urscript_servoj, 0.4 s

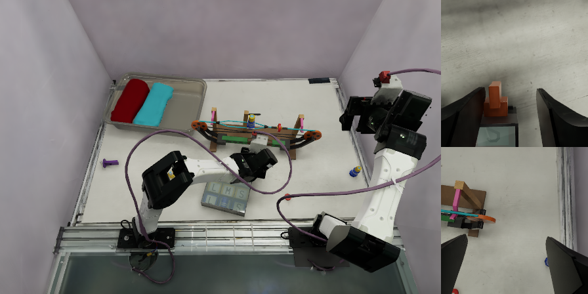R joints -27 63 79 -49 -24 -14, 291 -383 323, 86 1 -51, 1 -100 -1, 82. L joints -65 115 77 -18 -30 -40, 262 -91 45, 67 -22 -71, -28 -96 4, 53. Camera -172 23 944, 51 2 -86, 0 -100 -2
servoj([-0.4757, 1.1069, 1.3812, -0.8613, -0.4250, -0.2475]) # right
rq_move(0) # right
servoj([-1.1316, 2.0040, 1.3445, -0.3083, -0.5298, -0.6963]) # left
rq_move(91) # left

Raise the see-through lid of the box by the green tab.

servoj([-1.1375, 1.9762, 1.3441, -0.3717, -0.5626, -0.6942]) # left
rq_move(89) # left
